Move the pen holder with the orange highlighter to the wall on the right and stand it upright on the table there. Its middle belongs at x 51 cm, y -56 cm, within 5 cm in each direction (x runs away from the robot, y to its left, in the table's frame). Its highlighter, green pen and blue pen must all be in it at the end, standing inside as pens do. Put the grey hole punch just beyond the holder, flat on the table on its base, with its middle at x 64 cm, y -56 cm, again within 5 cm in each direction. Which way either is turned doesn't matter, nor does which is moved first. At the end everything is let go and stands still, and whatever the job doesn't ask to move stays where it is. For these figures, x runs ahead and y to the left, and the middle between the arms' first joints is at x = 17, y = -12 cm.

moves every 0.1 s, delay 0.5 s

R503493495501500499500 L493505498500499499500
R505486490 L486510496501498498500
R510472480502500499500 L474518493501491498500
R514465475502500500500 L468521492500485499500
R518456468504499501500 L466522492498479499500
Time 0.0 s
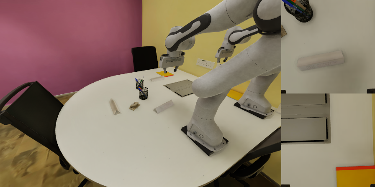C530 R695577524498600500590502543078e749494419 L556578455498600500589502545078e608491353

R519452465504499502500 L467522493497474499500
R520449463505499502500 L467521493496473497500
R519449464506499503500 L467521493496473496500
R519450465507500503500 L467521493497472495500
R519451464507500504500 L467521494497472495500
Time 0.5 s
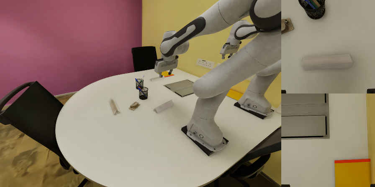C530 R699565516499600503590500543078e754501408 L546585451501600500580499560078e606489359

R516457469506499503500 L468522493498473493500
R514463474506499503500 L467521494499473492500
R509476484504500502500 L468521494500472491500
R506483488503500501500 L468521494500472491500
R503494495 L468522494501473490500
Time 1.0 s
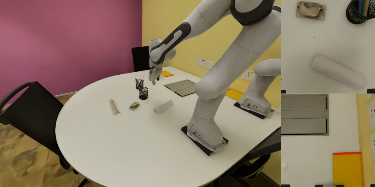C530 R710536495492598516590500544078e764525389 L527598446511599496533500594078e595486376

R501498499 L468522494502473490500
L468523495504472490500
L469523496505472490500
L469524497506473490500
L469525498507473490500
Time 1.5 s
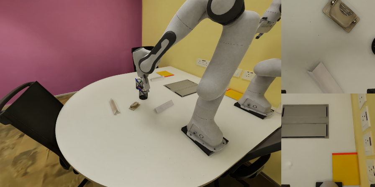C530 R714523486489597523589500545078e767534384 L510609442527596505481500598078e578488390

L469528499509473491500
L468532499510474492500
L472536502507483495500
L476539506504492497500
L488530511502497499500
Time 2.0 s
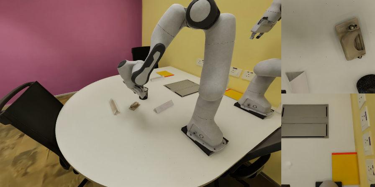C530 R714524486489597523589500545078e767534384 L494621439534589530434500575078e561495400

L496521510
L501508504
L499502501
hold
hold
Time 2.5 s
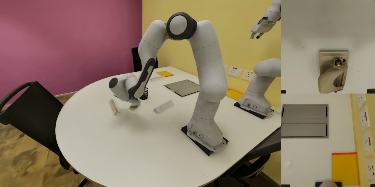C530 R714524486489597523589499545078e767534384 L482639440532582548416501554078e545506406

hold
hold
L503506507
L506511514
L507516516499501500500
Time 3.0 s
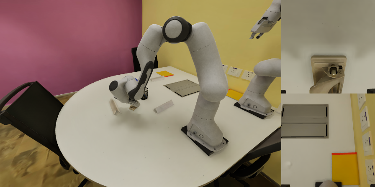C530 R714524486489597523589499545078e767534384 L482641441531582549416500554078e543509407

L506518512
L504515508
L503513507
L503510507
L503510506
L503509505
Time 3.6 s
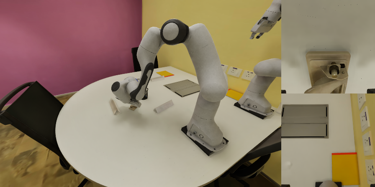C530 R714524486489597523589499545078e767534385 L484646446532582548416501555078e542511410

L502507504
L500504503500500501460
L499501501500500501460
L499500500500500500460
L500500500500500500460
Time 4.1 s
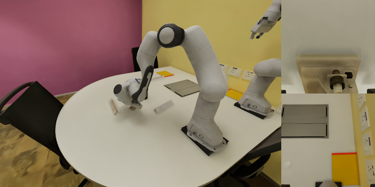C530 R714524486489597523589499545078e767534385 L487652450532582548416501555078e540515412

L500500500500500500460
L500500500500500500460
L500494500
L500488500
L500479500
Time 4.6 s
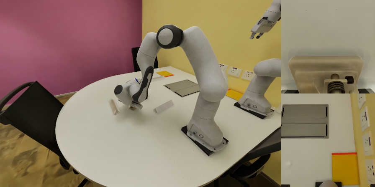C530 R714524486489597523589499545078e767534385 L487653450532582548416500555053e539515413

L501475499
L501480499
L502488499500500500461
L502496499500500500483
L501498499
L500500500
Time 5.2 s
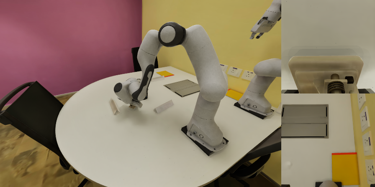C530 R714524486489597523589499545078e767534385 L486646451531582548416500555039e542513412

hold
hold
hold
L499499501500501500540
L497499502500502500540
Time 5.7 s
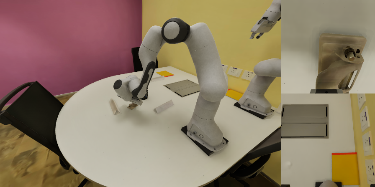C530 R714524486489597523589499545078e767534385 L487643451531582548416500555000e544510410

L496499503500503499540
L495499503499504499540
L495499504499504500532
L495499504500504500518
L498502502500503500500
L498504501
L499506501
L499508501
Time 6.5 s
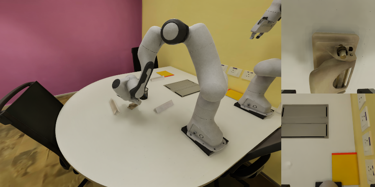C530 R714524486489597523589499545078e767534385 L485643452534582547419500559067e543511411

L500513500
L500516500
L499516501
L499514501
L499510501
